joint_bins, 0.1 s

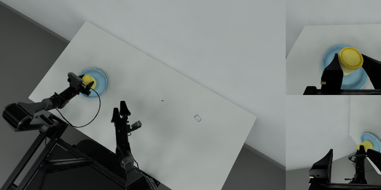R joints 64 92 -29 32 -56 97, 263 9 216, 78 62 -8, -32 28 -91, 99. L joints -8 83 -14 -3 -31 0, 315 269 90, 83 -6 -56, -8 -100 -1, 60. Camera 129 -204 1347, 21 13 -97, 52 -86 0

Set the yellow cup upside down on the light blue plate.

128 128 128 128 128 128 254 128 128 128 127 128 128 124
